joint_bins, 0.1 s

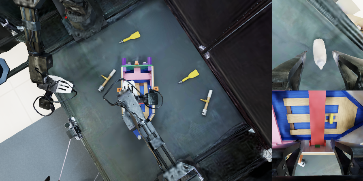R joints 1 22 -3 0 70 122, -16 -14 95, 1 0 -100, -50 -87 0, 56. L joints -43 12 26 0 52 4, -243 211 44, -1 0 -100, -67 74 0, 49. Camera -4 -55 863, 5 8 -100, 85 -52 0

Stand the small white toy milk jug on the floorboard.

128 128 128 128 128 128 219 128 128 128 128 128 128 194
